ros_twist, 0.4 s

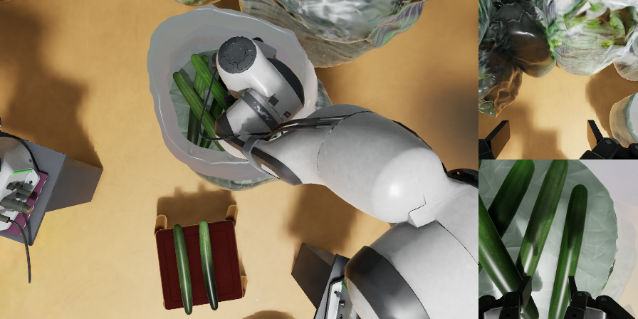R 378 -41 477, 4 -19 -98, 63 -76 17, 47. L 350 536 888, 46 2 -89, 2 -100 -2, 88. Camera 169 -14 1431, 5 -4 -100, 35 -94 6

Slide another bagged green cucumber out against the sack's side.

right_twist: {linear: {x: 0.006, y: -0.024, z: -0.001}, angular: {x: -0.08, y: -0.06, z: -0.17}}
right_gripper: {position: 0.047}
left_twist: {linear: {x: 0.000, y: 0.000, z: 0.000}, angular: {x: 0.00, y: 0.00, z: 0.00}}
left_gripper: {position: 0.088}
